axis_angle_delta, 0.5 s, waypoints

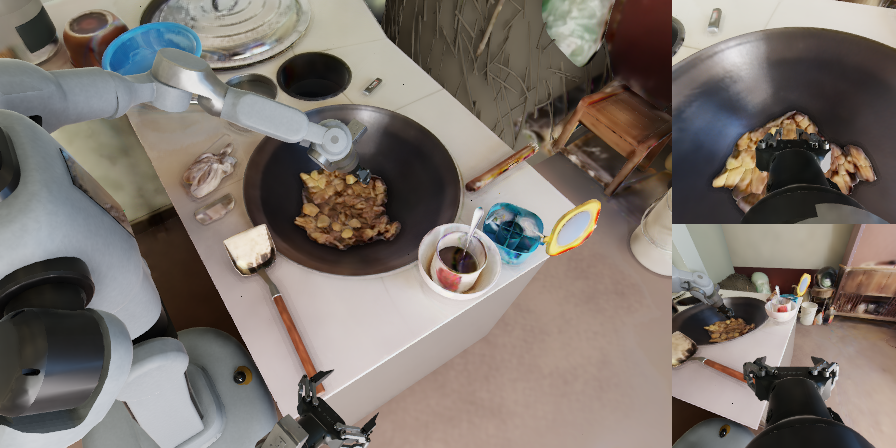R 302 -347 115, 79 21 -57, 25 -97 0, 102. L 678 171 -82, 45 12 -88, 27 -96 0, 33. Camera 168 -494 936, 29 47 -83, 85 -53 0

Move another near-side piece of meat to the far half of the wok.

left position: 0.4 0.2 -1.2; rotation: 0.10 0.04 -0.99 1.6; gripper: 5.1
